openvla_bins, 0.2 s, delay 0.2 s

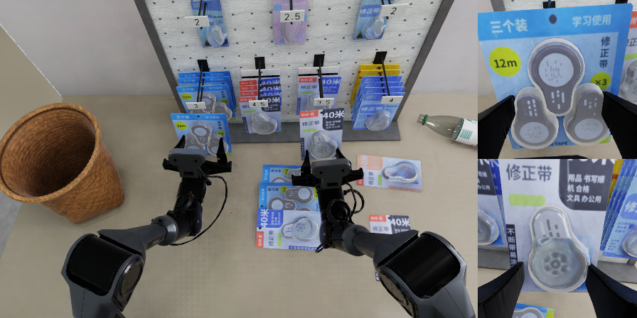R 206 -12 889, 0 -77 64, 99 -10 -12, 65. L -91 -42 891, 11 -81 58, 99 4 -13, 90. Camera 927, -11 -48 -87

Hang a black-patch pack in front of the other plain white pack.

128 122 132 130 127 130 62 128 122 130 128 128 125 131
